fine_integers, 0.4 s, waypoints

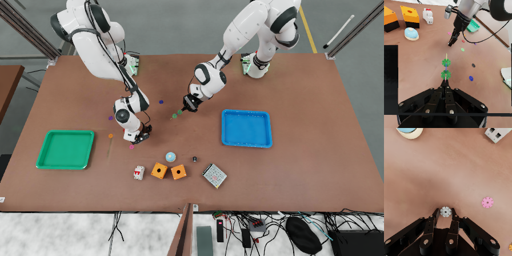R 529 -308 12, 0 -1 -100, 51 -86 0, 38. L 381 -40 109, 15 -65 -75, -70 -60 38, 2. Camera 848 29 1043, -34 -1 -94, 0 100 -1
52867,-30794,1185,30262,8237,-66,3817,38065,-4030,10939,23220,-8904,5227,203

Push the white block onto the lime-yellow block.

52951,-30807,1397,30256,8291,-63,2659,38085,-4004,10942,23225,-8891,5220,0
